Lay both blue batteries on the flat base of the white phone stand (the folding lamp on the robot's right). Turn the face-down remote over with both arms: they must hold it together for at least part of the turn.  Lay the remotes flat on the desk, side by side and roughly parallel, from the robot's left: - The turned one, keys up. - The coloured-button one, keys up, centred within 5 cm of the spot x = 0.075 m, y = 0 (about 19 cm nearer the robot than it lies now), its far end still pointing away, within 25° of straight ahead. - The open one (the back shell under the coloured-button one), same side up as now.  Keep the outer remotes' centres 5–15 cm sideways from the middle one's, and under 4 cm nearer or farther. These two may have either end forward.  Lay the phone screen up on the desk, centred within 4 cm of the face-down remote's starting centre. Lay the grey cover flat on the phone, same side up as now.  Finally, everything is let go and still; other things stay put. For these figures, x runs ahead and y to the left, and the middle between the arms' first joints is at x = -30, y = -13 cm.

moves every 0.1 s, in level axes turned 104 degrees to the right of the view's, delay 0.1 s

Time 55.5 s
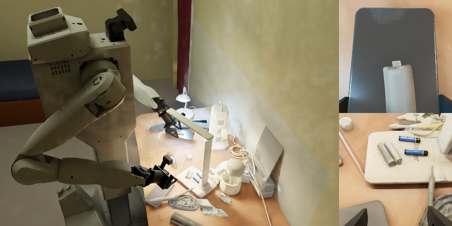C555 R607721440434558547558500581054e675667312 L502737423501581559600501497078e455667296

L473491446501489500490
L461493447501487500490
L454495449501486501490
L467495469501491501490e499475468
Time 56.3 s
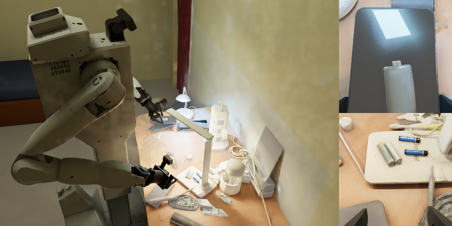C555 R607721440434558547558500581054e675667312 L477735389485581557596499527078e452645267

L460515473501490501490
L465513481502491501490
L478512489502495501490
L489512496502498501490
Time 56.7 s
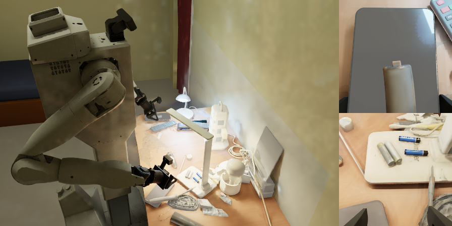C555 R607721440434558547558500581054e675667312 L462743377477582553592501540078e451638262

L496508501
L501505503
L503501504501500500514
L502499503501500500513
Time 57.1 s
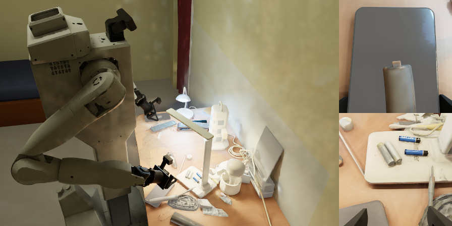C555 R607721440434558547558500581054e675667312 L459745377475581554591501541079e452638262

L502498503501500500510
L501498502
L502498502
L502498502
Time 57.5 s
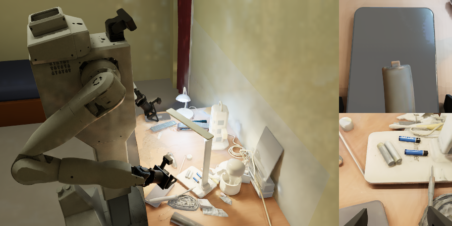C555 R607721440434558547558500581054e675667312 L459746377475580554591501541089e452639262

L501498502
L501499501
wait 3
L500493501
L500486501
L508478508
L511471514
L523472532503501502491
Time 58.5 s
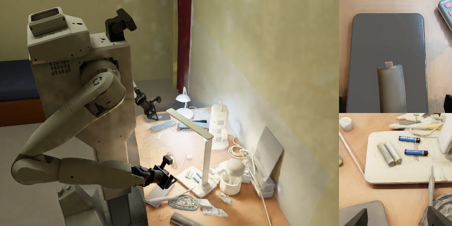C555 R607721440434558547558500581054e675667312 L462740379475581553591501541089e451639262

L531477544505503505491
L539484555510506509495
L541485560513508512500
L534490557512507512500e522556527
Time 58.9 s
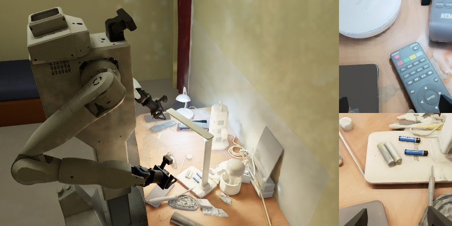C555 R607721440434558547558500581054e675667312 L472731396468572562592509537080e453649269

L529492557511506511500e525554528
L513501551507503508500e522547529
L506508549504502504500e519539532
L500508537
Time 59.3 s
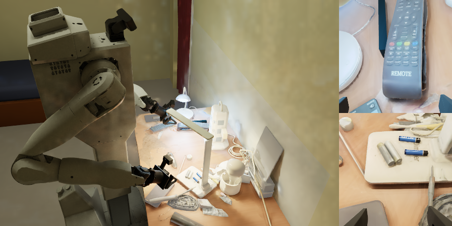C555 R607721440434558547558500581054e675667312 L480729416464559572593517532080e460666279

L496504525
L494500512
L496500504
L498501500e503503499
